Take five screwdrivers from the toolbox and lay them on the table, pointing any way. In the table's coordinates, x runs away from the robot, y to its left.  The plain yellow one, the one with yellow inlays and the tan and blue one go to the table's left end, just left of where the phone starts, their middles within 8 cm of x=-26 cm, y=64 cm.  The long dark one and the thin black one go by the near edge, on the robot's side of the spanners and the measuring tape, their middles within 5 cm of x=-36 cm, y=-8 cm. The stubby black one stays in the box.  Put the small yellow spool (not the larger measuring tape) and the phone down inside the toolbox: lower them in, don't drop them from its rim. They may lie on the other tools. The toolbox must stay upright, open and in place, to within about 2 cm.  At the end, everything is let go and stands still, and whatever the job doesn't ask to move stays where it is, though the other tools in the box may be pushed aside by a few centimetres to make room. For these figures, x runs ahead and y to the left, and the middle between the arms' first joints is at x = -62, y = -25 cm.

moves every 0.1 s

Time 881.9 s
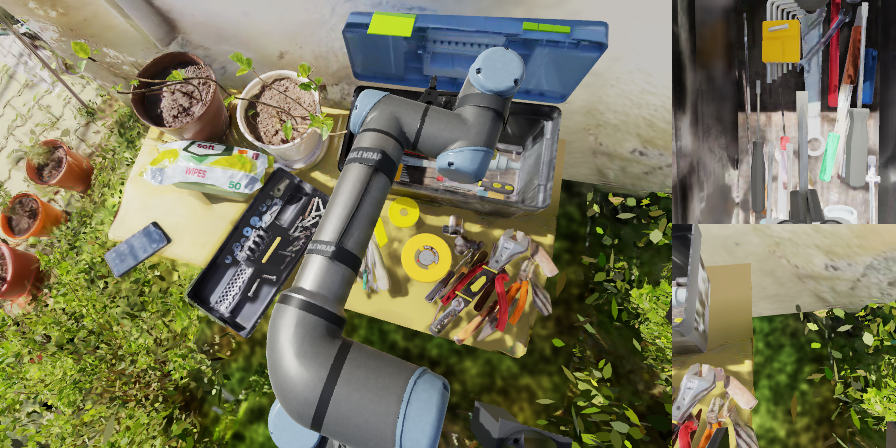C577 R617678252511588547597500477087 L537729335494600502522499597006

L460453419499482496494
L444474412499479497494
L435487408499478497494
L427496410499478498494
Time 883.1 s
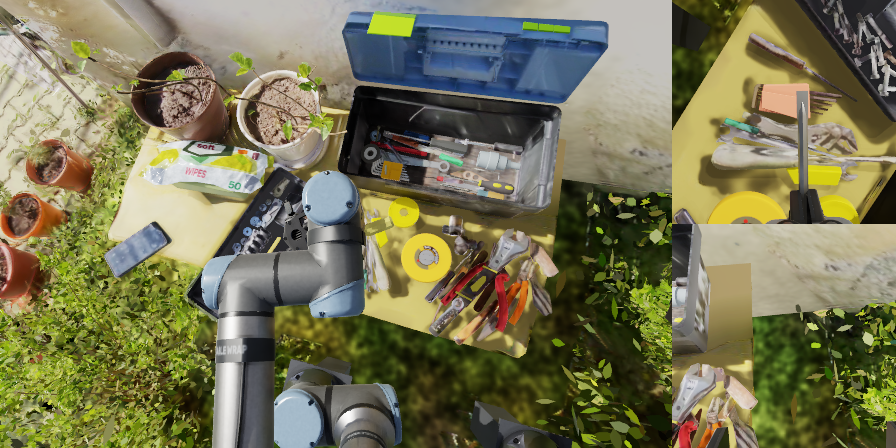C577 R617678252511588547597500477087 L479718285500600500466500594006

L385513496499478500494
L384513503499479500494
L384513507500479500494
L383513510500479500494
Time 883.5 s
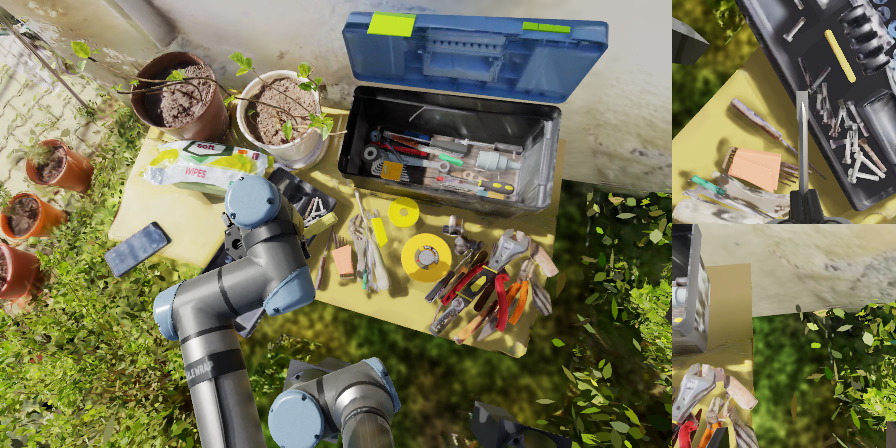C577 R617678252511588547597500477087 L451721285500600500450500587006

L383514511500479500494
L382514512500479500494
L382512513500479500494
L382512512500479500494
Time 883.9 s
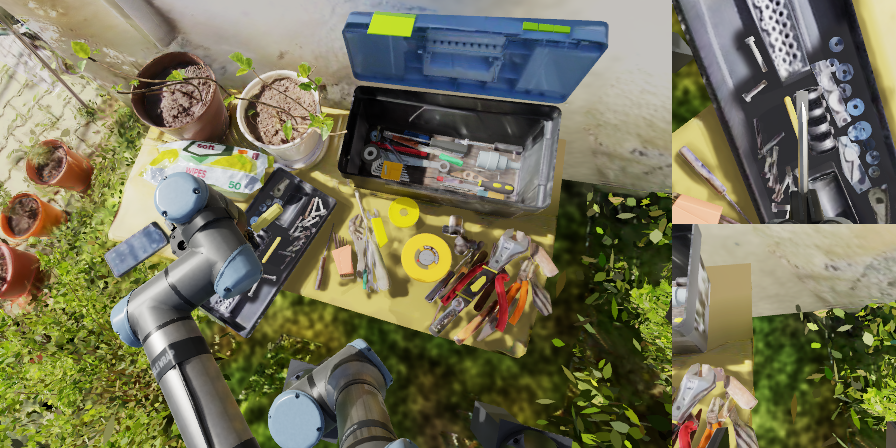C577 R617678252511588547597500477087 L424724289500600500435500576006

L381512512500479500494
L381513512500479500494
L381513512500479500494
L382513513500479500494
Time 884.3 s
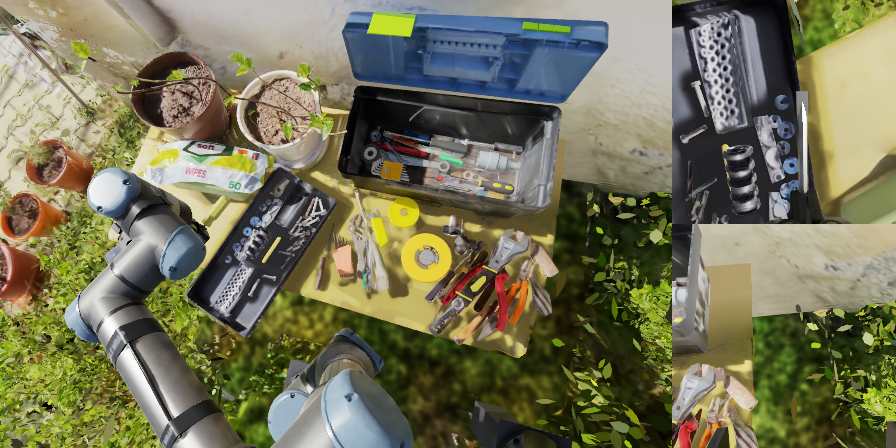C577 R617678252511588547597500477087 L395726292500600500423500564006

L382514513500479500494
L383517515500479500494
L383521516500479500494
L385528520499479500494
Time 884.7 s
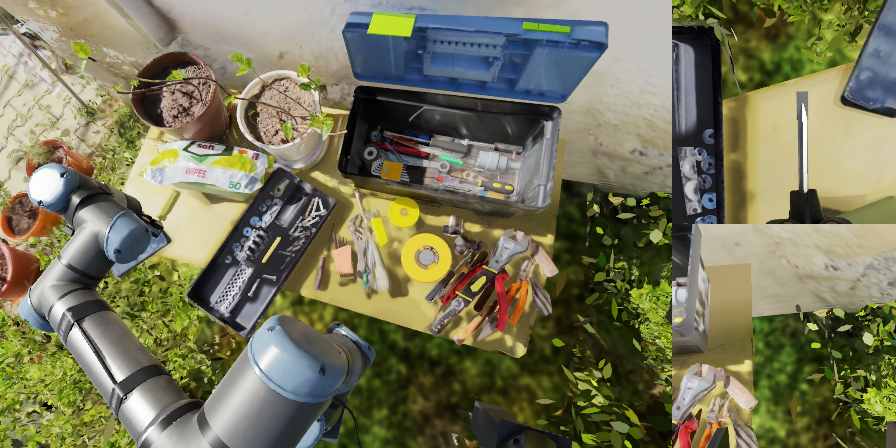C577 R617678252511588547597500477087 L367730296500600500413500550006

L387533522499479500494
L392542526496481501494
L395549529494483501494
L406553531493486502494
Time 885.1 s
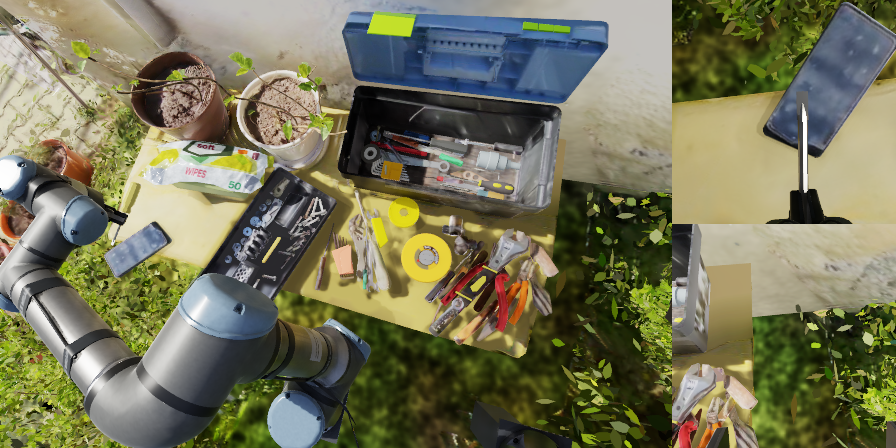C577 R617678252511588547597500477087 L344737301499600498407500537006

L415556532492488502494
L431551528493490502494
L444546525494492502494
L463534518496494501494
